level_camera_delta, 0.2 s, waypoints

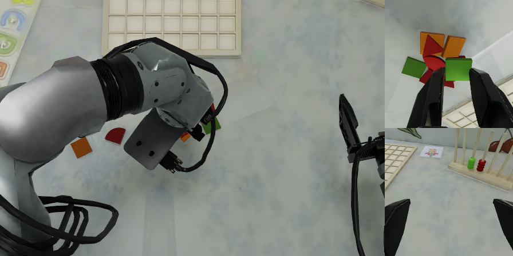R 241 576 117, -16 32 94, 99 1 17, 82. L -24 642 113, -8 99 12, -78 -13 61, 23. Camera 686, 0 99 13, 100 0 0

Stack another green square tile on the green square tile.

R500500500500500500500 L468493502499487497489
